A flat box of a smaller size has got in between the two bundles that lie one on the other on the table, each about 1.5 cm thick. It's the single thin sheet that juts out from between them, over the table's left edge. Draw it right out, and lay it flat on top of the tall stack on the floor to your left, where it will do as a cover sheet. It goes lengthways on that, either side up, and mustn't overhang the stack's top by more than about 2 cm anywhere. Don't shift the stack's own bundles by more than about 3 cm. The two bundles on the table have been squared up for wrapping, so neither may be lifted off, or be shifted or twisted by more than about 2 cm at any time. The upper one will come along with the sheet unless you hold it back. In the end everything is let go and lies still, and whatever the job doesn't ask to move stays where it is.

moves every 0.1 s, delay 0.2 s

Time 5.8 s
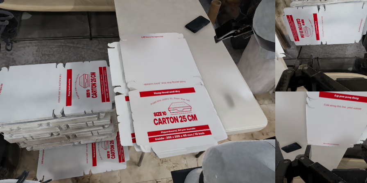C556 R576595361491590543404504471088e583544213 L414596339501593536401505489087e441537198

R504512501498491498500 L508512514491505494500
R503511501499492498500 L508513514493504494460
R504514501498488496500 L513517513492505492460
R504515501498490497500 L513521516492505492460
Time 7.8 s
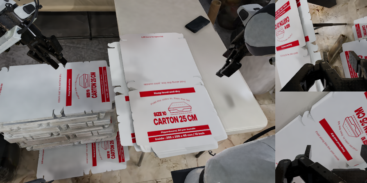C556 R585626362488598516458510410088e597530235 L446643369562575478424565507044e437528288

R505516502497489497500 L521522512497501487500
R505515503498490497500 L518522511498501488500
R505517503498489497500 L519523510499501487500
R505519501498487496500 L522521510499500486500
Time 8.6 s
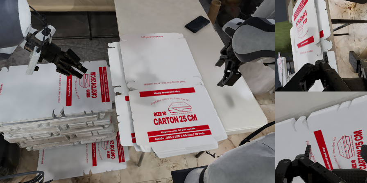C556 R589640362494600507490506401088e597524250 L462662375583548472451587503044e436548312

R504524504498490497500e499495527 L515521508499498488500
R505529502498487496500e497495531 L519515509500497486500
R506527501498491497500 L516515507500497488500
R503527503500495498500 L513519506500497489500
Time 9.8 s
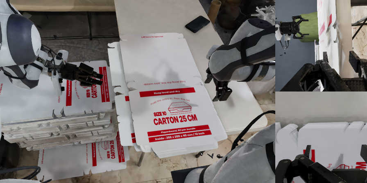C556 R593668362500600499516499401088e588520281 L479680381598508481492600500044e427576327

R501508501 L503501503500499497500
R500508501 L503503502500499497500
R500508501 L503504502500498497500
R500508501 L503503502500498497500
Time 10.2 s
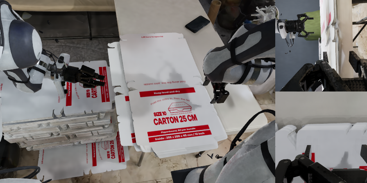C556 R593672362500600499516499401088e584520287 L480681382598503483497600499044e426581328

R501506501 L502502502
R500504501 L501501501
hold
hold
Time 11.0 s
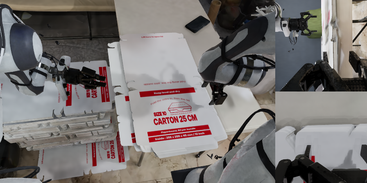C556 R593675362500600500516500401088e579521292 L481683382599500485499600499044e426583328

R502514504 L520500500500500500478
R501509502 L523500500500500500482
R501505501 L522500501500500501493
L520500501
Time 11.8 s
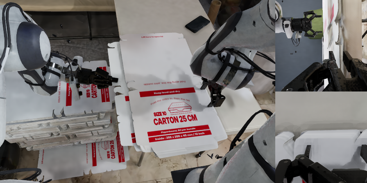C556 R594681363500600500516500401088e570524301 L496682383599500484500600500022e431582329

R500502501 L499500500500500500482
R501503500 L499500500500500501492
R500502500 L500499500
R500503500 L500498500
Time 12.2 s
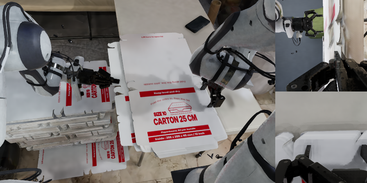C556 R594682363500600500516500401088e570524302 L497682383599499485501600499003e431582329

R500503500 L500495500500500502500
R500503500 L500493500
R500504500 L500491500499500503497
R500504500 L500491500
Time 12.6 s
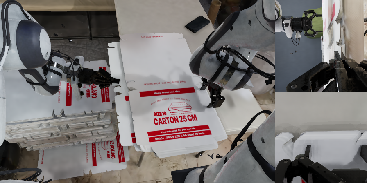C556 R594682363500600500516500401088e570524302 L497681383599501485499600500003e432580328

R500504500 L500492500
R500505500 L500492500
R500505500 L500493500
R500505500 L500493500
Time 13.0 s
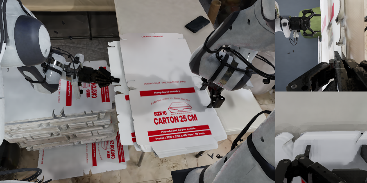C556 R594682363499600500516501401088e570525302 L497680383599505485495600499003e432577328

R500500500500500500500 L500500500500500500497
R500500500 L500500500
hold
hold
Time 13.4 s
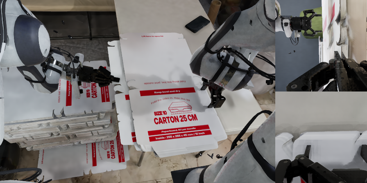C556 R594682363499600500516500401088e570524302 L497679383599504485496600499003e432577327

hold
hold
hold
R500501500 L500499500
L500498500
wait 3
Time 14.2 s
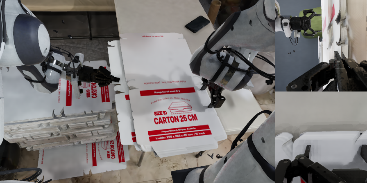C556 R594682363500600500516500401088e570524302 L497679383599505485495600499003e432576327

hold
R500501500
L499500500500500498497
L497500500
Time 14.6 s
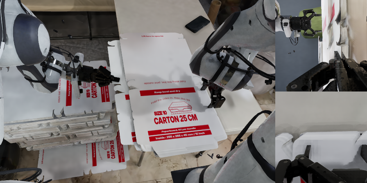C556 R594682363500600500516500401088e570524302 L497679383599505485495600499003e432576327

L495500499
L493499499500499500497
L492499499
L491499499500498500497
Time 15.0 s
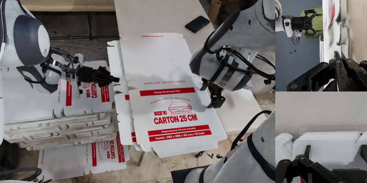C556 R594682363499600500516500401088e570524302 L496679383599503485497600499003e432577327

L491500500
L494500500
L497500501
hold
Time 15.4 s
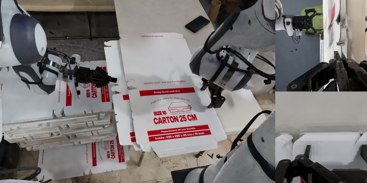C556 R594682363500600500516500401088e570524302 L494679382599503487497600499003e431576327

hold
R500501500
R500502500
R500502500
R500503500
R500503500
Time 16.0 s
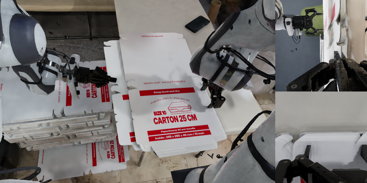C556 R594682363499600500516501401088e570524302 L493679382599503487497600499003e430576327

R500500500
R500500500
hold
hold
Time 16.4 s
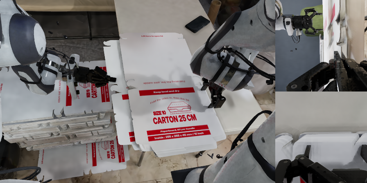C556 R594682363499600500516500401088e570524302 L493679382599503487497600499003e430576327

hold
hold
hold
hold
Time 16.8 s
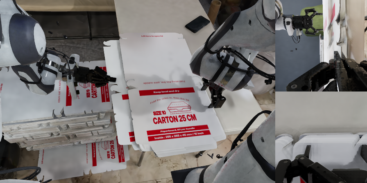C556 R595682363500600500516500401088e570524302 L493679382599503487497600499003e430576327

hold
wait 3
R499495505
R498490511
R495488523
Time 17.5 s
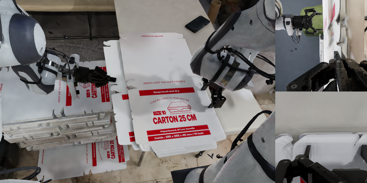C556 R595682363500600500516500401088e570524302 L493679382599503487497600499003e430576327

R494489531
R495493530
R494498529
R494502531
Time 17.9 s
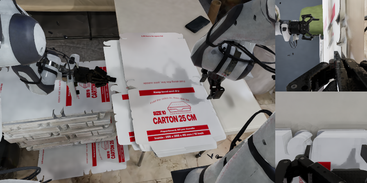C556 R593677373499600501516501401088e570524302 L493679382599503487497600499003e430576327

R492502537
R495502524
R495502523
R494501527
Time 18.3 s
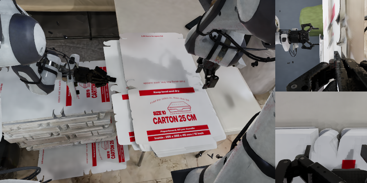C556 R590677385500600500516500401088e564528309 L493679382599503487497600499003e430576327

R492502538
R494503525
R495503523
R494501528
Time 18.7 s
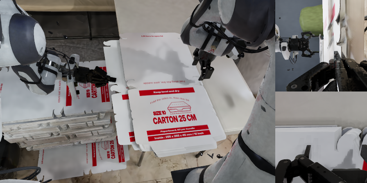C556 R587677397500600500517500401088e561532315 L493679382599503487497600499003e430576327

R491502538
R494504524
R496506519
R496506519
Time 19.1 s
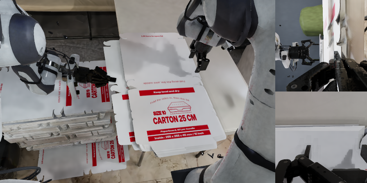C556 R585676408500600500517500401088e558537321 L493679382599503487497600499003e430576327

R495507523
R495510517
R497508512
R498508510
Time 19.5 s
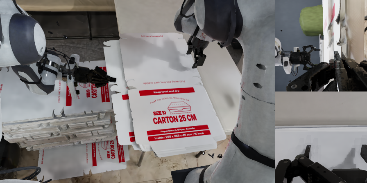C556 R584678415500600500517500401088e557541325 L493679382599503487497600499003e430576327

R498506507
R498506503
R498505500
R499506500
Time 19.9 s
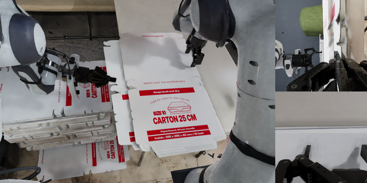C556 R583680419500600500516500401088e556544328 L493679382599503487497600499003e430576327

R499506501
R499505501
R499505501
R499505501
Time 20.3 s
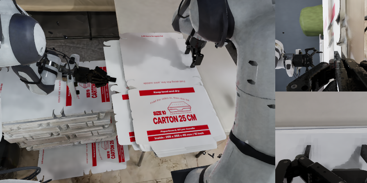C556 R583681418500600500516500401088e556545328 L493679382599503487497600499003e430576327

R500505501
R499504501
R499504502
R499505502
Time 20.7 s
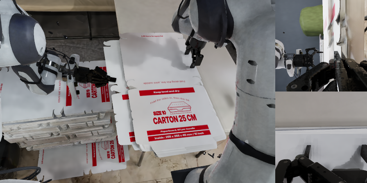C556 R583682418500600500516500401088e556545329 L493679382599503487497600499003e430576327

R499505501
R499505501
R499505501
R499506501
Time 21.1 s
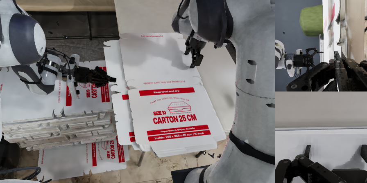C556 R583682419500600500516500401088e556545329 L493679382599503487497600499003e430576327

R499506501
R499507501
R499508501
R499508501
R499507501
R499507501
R499507501
R499507501
R499507501
R499507501
R499507501
R499507501
R499507501
R499507501
R499507501
R499507501
R499506501 L498500500500499500497
R499505501 L495500499501498500497
R499505501 L493500499
R499505501 L490499498500498501497
R499505501 L487499498500498501497
R499505501 L485500498500497500497
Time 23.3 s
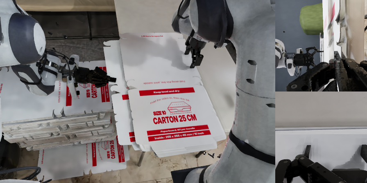C556 R583682419500600500516500401088e556545329 L493679382599503489497600499003e430576327

R499505501 L485500498500497500497
R500500500 L500500500500500500497
L500500500500500500497
hold
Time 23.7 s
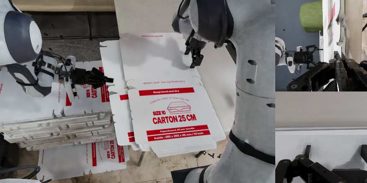C556 R583682418500600500516500401088e556545329 L490679382600503492497600499003e429574326

L497501499
L497501499
L497501499
R500501500 L497501499
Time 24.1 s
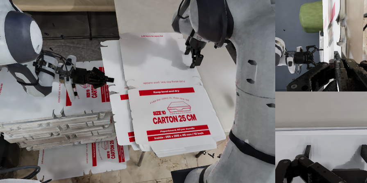C556 R583682419500600500516500401088e556545329 L491679382600503491497600499003e429574326

L497501499
R500502500 L497501499
R500502500 L498501500
R500503500
R500504500
R500504500
R500505500
R500505500
R500505500
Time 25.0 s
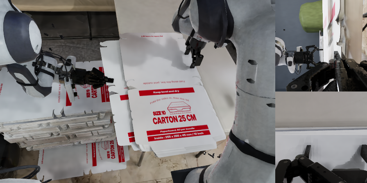C556 R583682419499600500516500401088e556545329 L490679382600503492497600499003e429574326

R500505500
R500505500
R500505500
R500505500
R500505500
R500505500
R500505500
R500505500
R500505500
R500505500
R500505500
R500505500 L498498500
R500505500 L497496501500500501497
R500505500 L495496500
R501505500 L495498499500499501497
R501505499 L495501496
R501505500 L495501496500498500497
R501505500 L494500496
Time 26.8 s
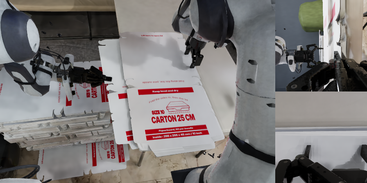C556 R583682419499600500516501401088e556545329 L488678382600504492496600499003e428573326

R501505500 L494500497501498501497
R501505500 L492500497
R501505500 L492500497500498500497
R501505500 L491500497500498500497
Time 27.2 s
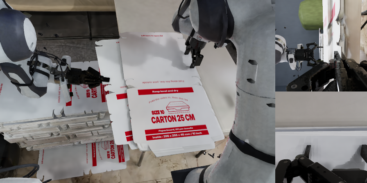C556 R583682419499600500516501401088e556545329 L485678381600504495496600499003e426573325

R501505499 L491500497500498500497
R501505499 L491500497501498500497
R501505499 L492500498501498500497
R501505499 L492501497500498501497
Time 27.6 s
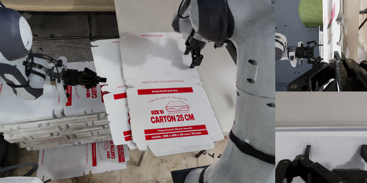C556 R583682419499600500516501401088e556545329 L482678381600504497496600499003e425572325

R501505500 L492501497500498501497
R501505500 L491500497
R501505500 L491500497500498500497
R502505499 L491500497500498500497
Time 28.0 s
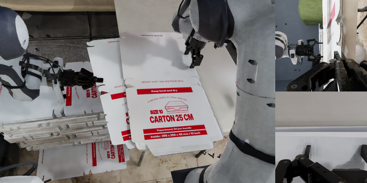C556 R583682419499600500516501401088e556545329 L478678380600504500496600499003e423571324

R502505499 L491500497501498500497
R502505499 L491500497501498501497
R502505499 L491500497500498501497
R502504499 L494500498
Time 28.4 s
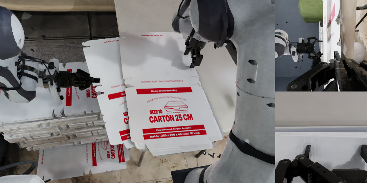C556 R583682419499600500516501401088e556545329 L475678380600503502497600499004e421571324

R502504499 L495501498
R502505499 L495501498500499500497
R502505499 L494501498
R502504499 L492501498501498500497
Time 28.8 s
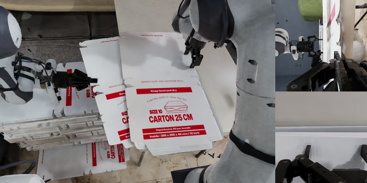C556 R583682419499600500516501401088e556545329 L472678379600504504497600499003e420570323

R502504499 L493501498
R502504499 L494501498
R502504499 L497501499
R502504499
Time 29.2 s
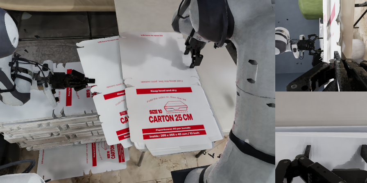C556 R583682419499600500516501401088e556545329 L470678379600503506497600499003e419570323

R502505499
R502505499
R502504499
R502504499
R502504499
R502504499
R502504499
R502504499
R502504499
R502504499
R502504499
R502496499
R502488499
R497473495
R489460489
R480470479
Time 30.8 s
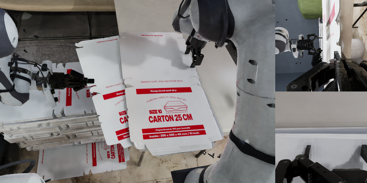C556 R583680419500600501516501401088e556544328 L469678379600504506496600499003e419570323

R476487474
R475499473
R475497475
R475495473
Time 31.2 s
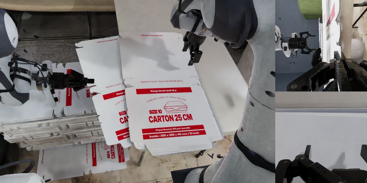C556 R575671411499600500517500401088e557536318 L469678379600504506496600499003e419570323

R476497473
R485498484
R485497484
R482497480
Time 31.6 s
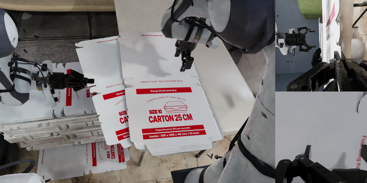C556 R564671402499600500517500401088e556531311 L469678379600504506496600499003e419570323

R472497471
R482498482
R486498484
R483498481
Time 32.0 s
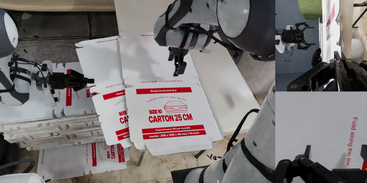C556 R556671394500600500517500401088e556528306 L469678379600504506496600499003e419570323

R472498472
R482498481
R487498484
R482497481
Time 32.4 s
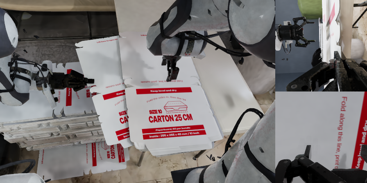C556 R547671386500600500517500401088e557526301 L469678379600504506497600499003e419570323

R471498471
R482498481
R487499484
R482498481
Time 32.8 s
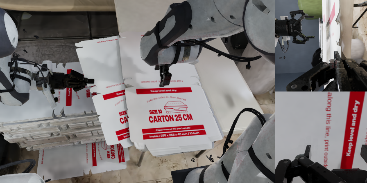C556 R539670378500600500517500401088e559524297 L469678379600503506497600499003e419570323

R471498472
R482498482
R486498485
R482498480
